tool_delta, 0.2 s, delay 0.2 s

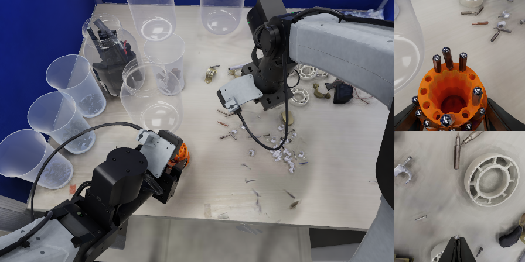R 130 517 339, -2 98 19, -43 -18 89, 3. L -64 521 196, 44 57 69, 84 0 -54, 53. Camera 564, -2 90 44, 100 2 0

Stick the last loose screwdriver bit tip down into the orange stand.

R569471436449542567497 L500500500500500500489
